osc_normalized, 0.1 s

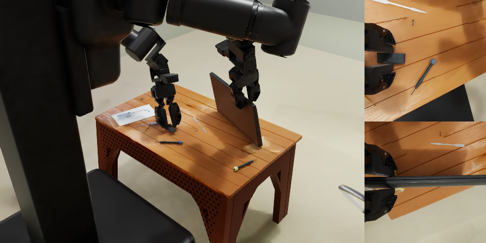R 442 -220 168, 36 8 -93, 87 -38 31, 25. L 316 34 25, -14 -40 -91, -94 34 0, 22. Camera -545 -827 800, 62 58 -53, 68 -74 0

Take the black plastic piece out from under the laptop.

[0.000, 0.000, 0.000, 0.000, 0.000, 0.000, 0.56, 0.000, -0.002, -0.017, 0.000, 0.000, 0.000, 1.00]
